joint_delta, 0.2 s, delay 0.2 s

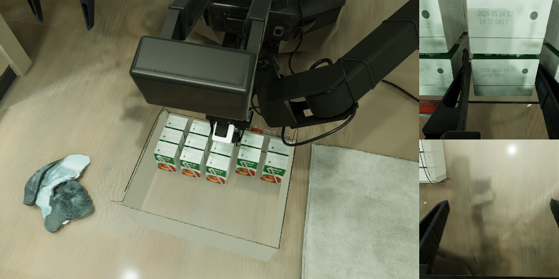R joints 0 0 -1 0 -2 3, 116 -338 367, 30 -3 -95, -5 -100 1, 101. L joints -55 138 -61 -65 54 -8, 126 -8 76, 17 -1 -98, -4 -100 0, 58. Camera 556 42 768, -50 -11 -86, -21 98 0

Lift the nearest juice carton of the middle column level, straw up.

L502501497501499500497
